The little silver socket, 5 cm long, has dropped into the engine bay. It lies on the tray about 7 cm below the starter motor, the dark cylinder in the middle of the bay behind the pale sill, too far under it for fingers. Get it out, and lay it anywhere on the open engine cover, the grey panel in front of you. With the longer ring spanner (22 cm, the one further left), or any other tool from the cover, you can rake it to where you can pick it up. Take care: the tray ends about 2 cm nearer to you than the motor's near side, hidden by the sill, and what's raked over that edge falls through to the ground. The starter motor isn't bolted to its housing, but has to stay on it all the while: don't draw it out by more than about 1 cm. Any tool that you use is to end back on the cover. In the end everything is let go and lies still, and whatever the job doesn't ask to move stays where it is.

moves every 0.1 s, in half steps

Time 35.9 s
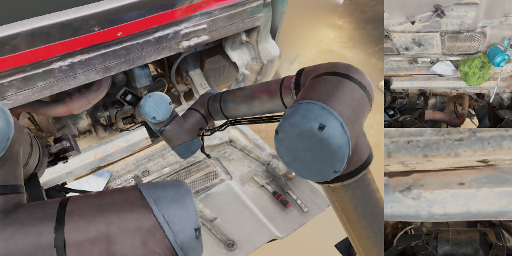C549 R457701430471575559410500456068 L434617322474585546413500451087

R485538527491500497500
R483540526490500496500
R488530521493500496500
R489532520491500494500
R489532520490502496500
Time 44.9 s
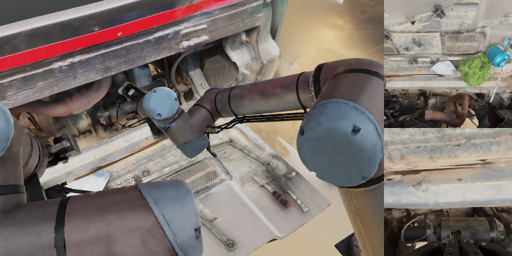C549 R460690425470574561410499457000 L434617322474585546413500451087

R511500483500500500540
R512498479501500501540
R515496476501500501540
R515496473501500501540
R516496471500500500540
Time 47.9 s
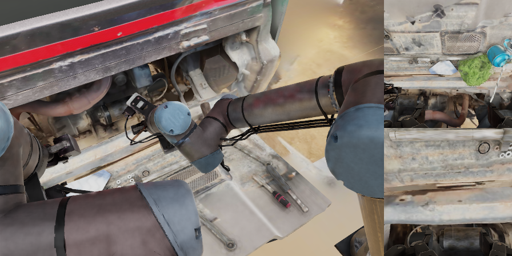C549 R468690412470574561410499457068 L434617322474585546413500451087

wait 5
R493500510
R488502521
R486502523
R484510529500498500500
R481514531
R478516534
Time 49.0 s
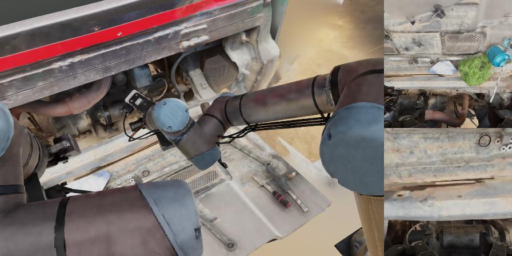C549 R466689415470573561410499456068 L434617322474585546413500451087

R477516539
R475518540
R477516539501498501500
R477520539
R478524537
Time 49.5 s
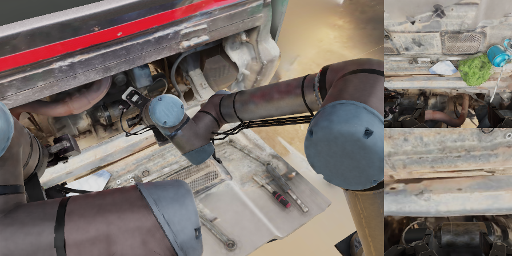C549 R463692421469573561410499456068 L434617322474585546413500451087

R478528537497498500500
R477530536
R477532536
R477532536
R481528531
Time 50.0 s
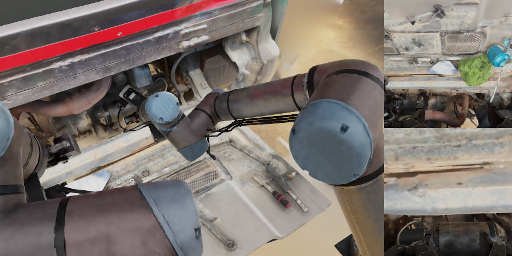C549 R460695426468573560411498455068 L434617322474585546413500451087

R484532529497500497500
R485534527496500496500
R483540526493500496500
R483542526493500496500
R483544526493500496500
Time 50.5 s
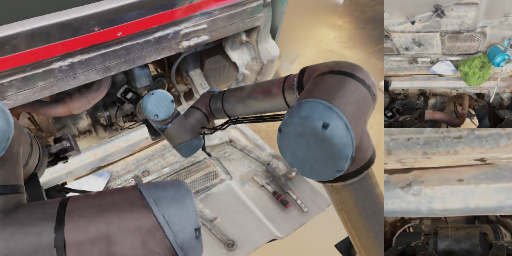C549 R457699430469575559411498455068 L434617322474585546413500451087

R482544527491500494500
R486538523493500496500
R486540523491500494500
R488542521489500495500
R488544521489500495500
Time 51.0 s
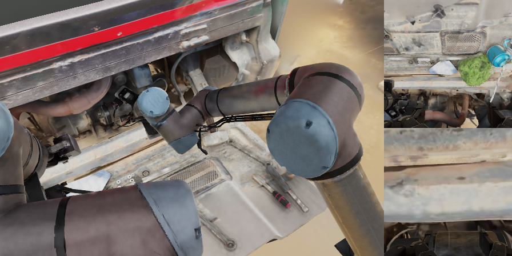C549 R455705433471578556411499455068 L434617322474585546413500451087

R486546523487500493500
R486548523487500493500
R485548521486500492500
R488542519487500493500
R486542517487500493500
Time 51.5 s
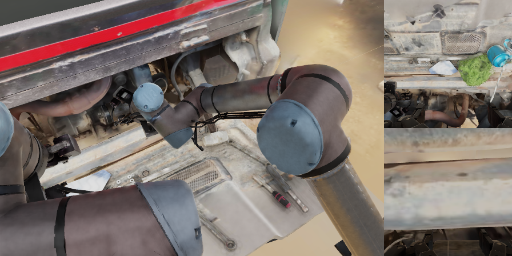C549 R452711436474582551411499455068 L434617322474585546413500451087

R488544516487500493500
R485546516487498493500
R485548516487498493500
R482550516487498493500
R483548514487498493500
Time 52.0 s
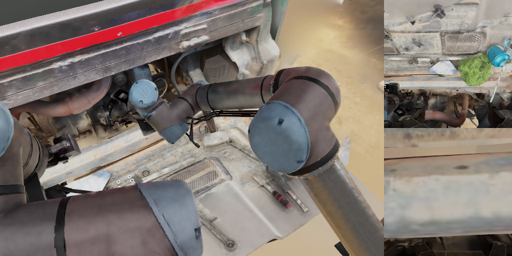C549 R450717439476586545411499455068 L434617322474585546413500451087

R480548512489498495500
R479546510489498495500
R476546508489498495500
R473546508490498496500
R475540506491498494500
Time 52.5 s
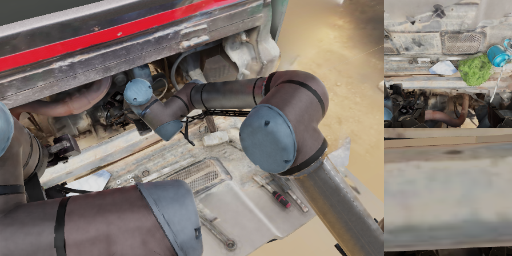C549 R447723440478589540411498454068 L434617322474585546413500451087

R472536501493500496500
R467532496494500497500
R463528489
R463526487
R462522485
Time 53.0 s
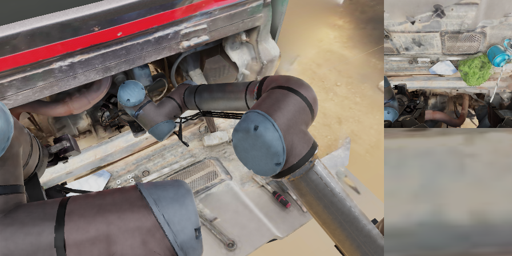C549 R442726440479590538411498454068 L434617322474585546413500451087

R461518482
R464516482497500497500
R467514482
R469512484
R471510484
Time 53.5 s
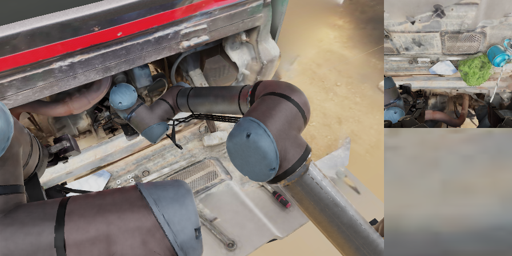C549 R437728438479590537411498454068 L434617322474585546413500451087

R474510486
R477510486
R479508488
R483508489
R484510490
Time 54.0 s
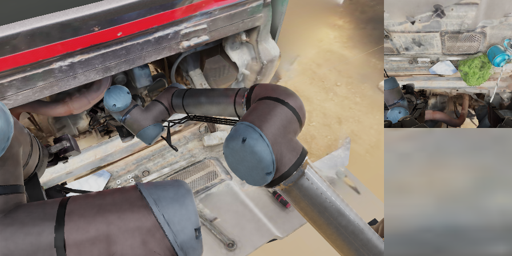C549 R433728436479591537411498454068 L434617322474585546413500451087

R489512492
R489514492
R491516492
R493516493
R493514493
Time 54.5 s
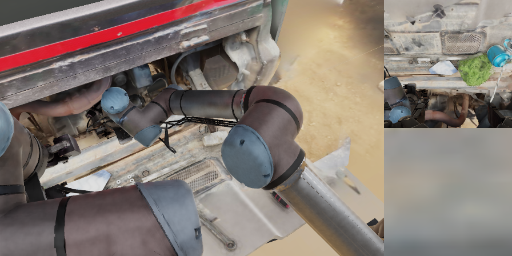C549 R431729435479591537411498454068 L434617322474585546413500451087

R494514494
R494512494
R496514496497500497500
R497514497
R499514499
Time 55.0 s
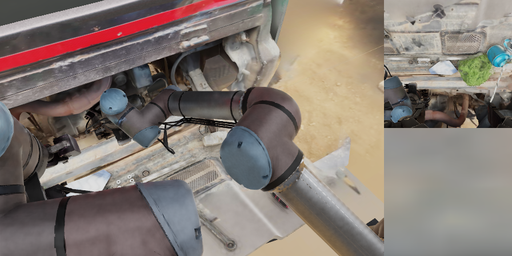C549 R431730434480591537411499454068 L434617322474585546413500451087

R499514499
R499516499
R499516499
R500516497
R500516497
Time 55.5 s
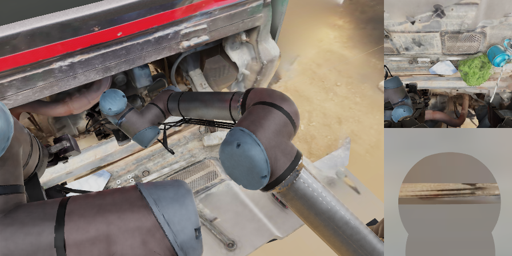C549 R430731434480591536411499454068 L434617322474585546413500451087

R500514497
R500512497
R500510497
R500510497
R500508497
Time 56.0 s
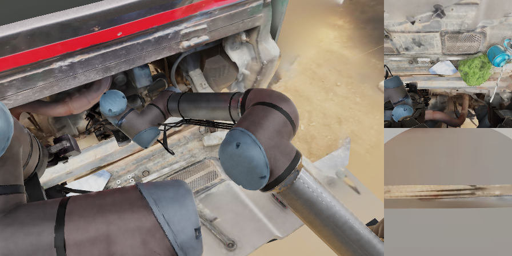C549 R430732434480591536411499454068 L434617322474585546413500451087

R500506497
hold
hold
hold
hold
hold
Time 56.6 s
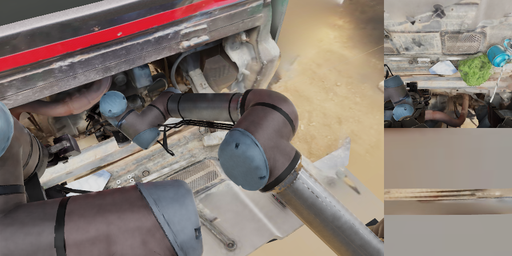C549 R430733434480591536411499454068 L434617322474585546413500451087

R499498501500500500460
R499498501500500500460
R499498501500500500460
hold
R500500500500500500460
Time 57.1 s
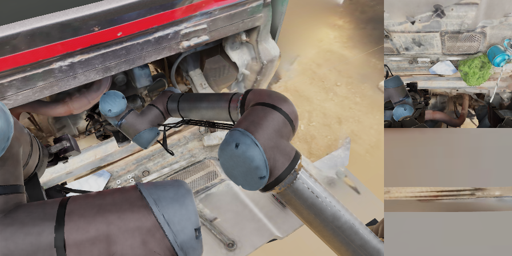C549 R430733434480591536411499454050 L434617322474585546413500451087

R500502500500500500460
R500500500500500500460
R500502500500500500460
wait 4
R510492504
R520484508
R529480514
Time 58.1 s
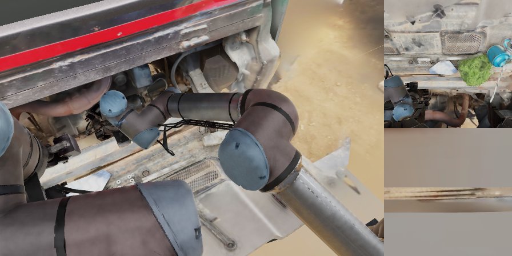C549 R431733434480591536411499454049 L434617322474585546413500451087

R537478519
R539476523501498501490
R540476525
R534480522
R536478521
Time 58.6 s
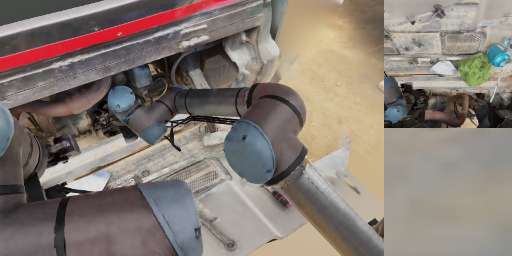C549 R436731437480591536412499453049 L434617322474585546413500451087

R536478521
R539476521
R540474519503500503490
R543474519
R533476515
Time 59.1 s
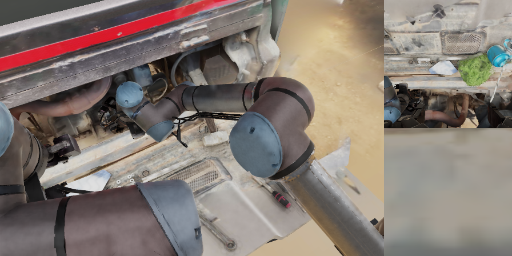C549 R442729439480591536412499453049 L434617322474585546413500451087

R544454509509502506490
R557430502514502508490
R563400486526504514490
R567374471534504516490
R567358454539504521490
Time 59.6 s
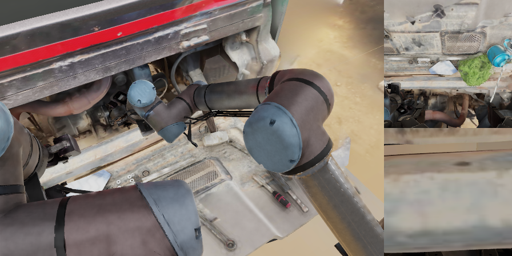C549 R449720439477587543411499454049 L434617322474585546413500451087

R563348438541502520490
R560348430534502519490
R558350425530502515490
R548374435520500511490
R539398448513500507490
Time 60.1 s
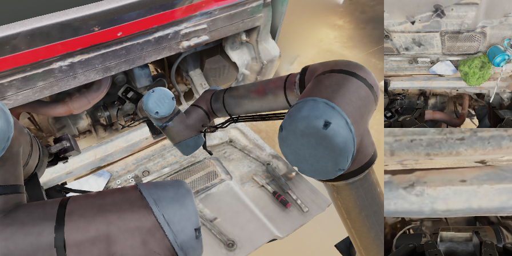C549 R458698429469575558411499455049 L434617322474585546413500451087

R526432464507500504490
R517456480
R508474489
R506484494
R503488497
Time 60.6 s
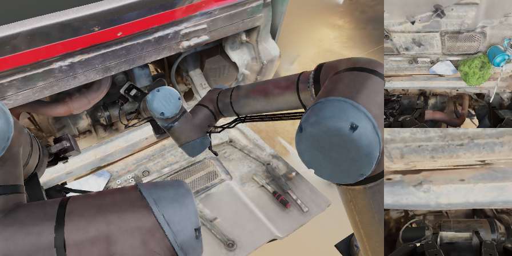C549 R461692426468574560411499455049 L434617322474585546413500451087

R501490499
R501492499
R500494500
hold
hold
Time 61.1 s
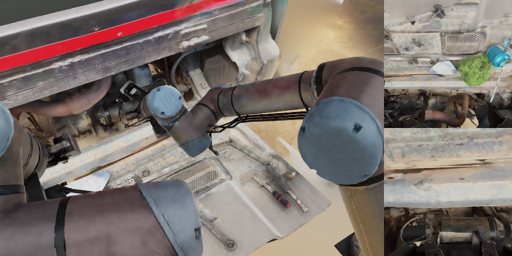C549 R461690426468573560411498455049 L434617322474585546413500451087

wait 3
R518546473490498493490
R562640407469496481490
R616726337447494468490
R608704348451494473490
R587652381463496478490
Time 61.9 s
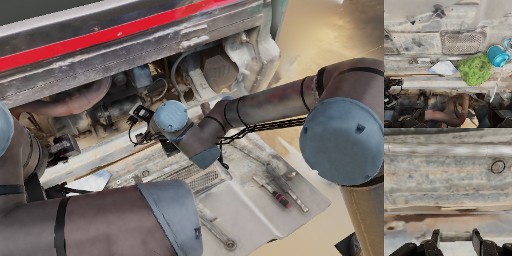C549 R470710412475585547412500453049 L434617322474585546413500451087

R582626392469496481490
R557582427479498488490
R539556448486498492490
R524532470491500494490
R511516483
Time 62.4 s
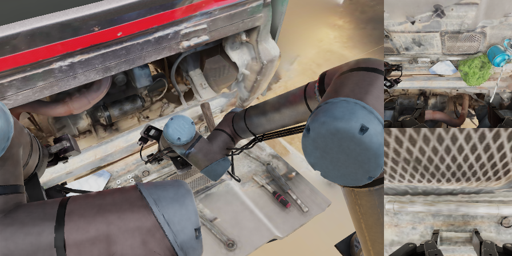C549 R479723402480591537412500452049 L434617322474585546413500451087

R506508491
R503504494
hold
hold
hold
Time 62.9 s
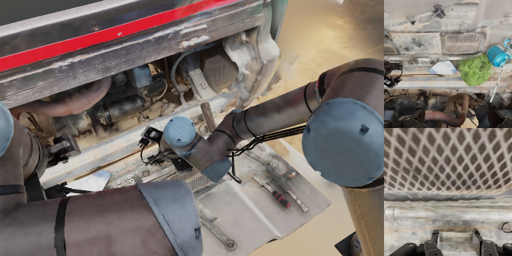C549 R479724401481591536412501452049 L434617322474585546413500451087

hold
hold
R499498501500500500519
R499498501500500500519
R499486501500500500519
R499476501500500500519
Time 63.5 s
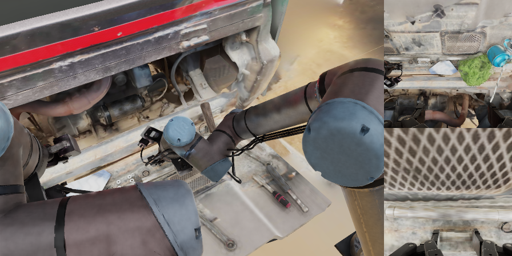C549 R479723400481591536412501452049 L434617322474585546413500451087

R504442493501500501519
R510410484500500500507
R515382476
R521366470
R523358467
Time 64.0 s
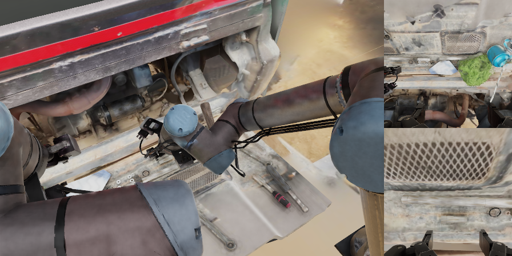C549 R480712399481591536412500452068 L434617322474585546413500451087

R523354464
R518388473
R512422481
R508456489
R506478494
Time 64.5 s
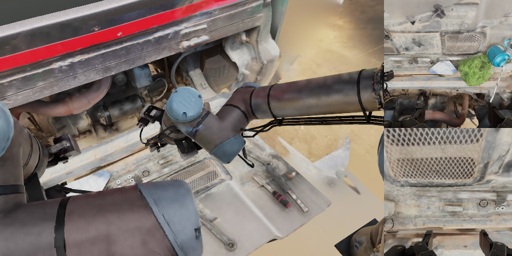C549 R483694394481591536412500452069 L434617322474585546413500451087

R501492499
hold
R499506501
R497508503
R499510501
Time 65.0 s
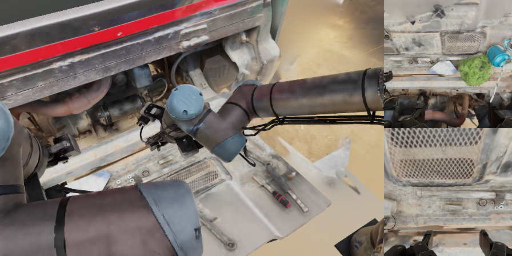C549 R483692394481591536412501452069 L434617322474585546413500451087

R499510501
R499508501
R501506501
hold
hold
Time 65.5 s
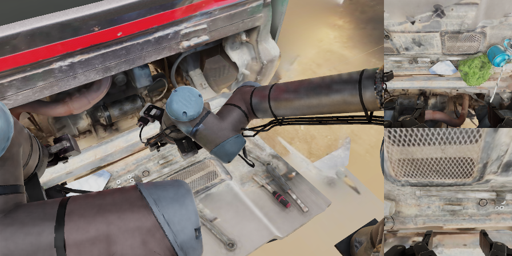C549 R483693394481591536412501452069 L434617322474585546413500451087

hold
hold
hold
hold
hold
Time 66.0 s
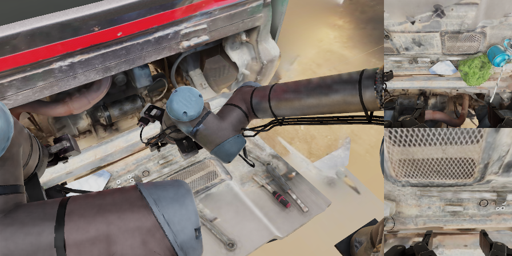C549 R483694394481591536412501452069 L434617322474585546413500451087

hold
hold
hold
hold
hold
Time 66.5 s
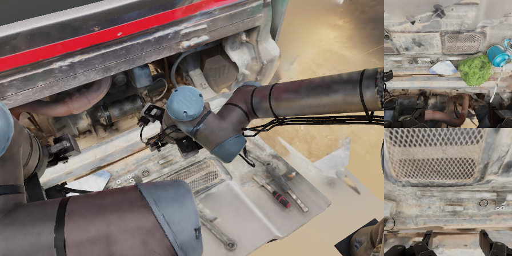C549 R483693394481591536412501452069 L434617322474585546413500451087

hold
hold
hold
hold
hold
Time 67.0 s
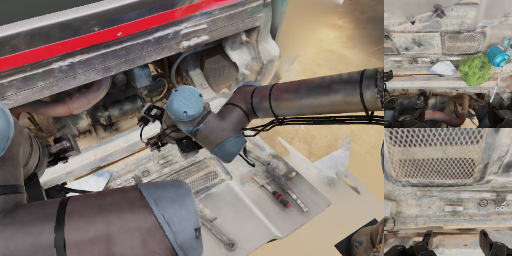C549 R483693394481591536412501452069 L434617322474585546413500451087

done
